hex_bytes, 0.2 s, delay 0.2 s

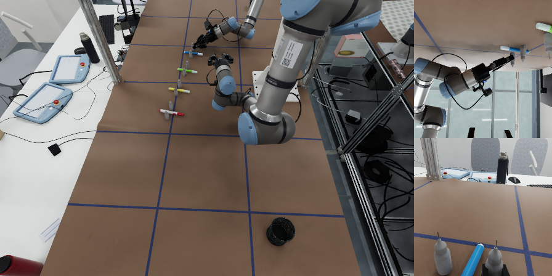R -90 968 1467, -87 49 -11, -13 -1 99, 19. L 61 790 1123, -12 12 99, -99 1 -13, 40. Camera 1006, 0 82 57, 100 0 0

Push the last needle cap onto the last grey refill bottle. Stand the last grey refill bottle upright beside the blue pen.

7EF7F8808800800800FFD8008008008008008008BC
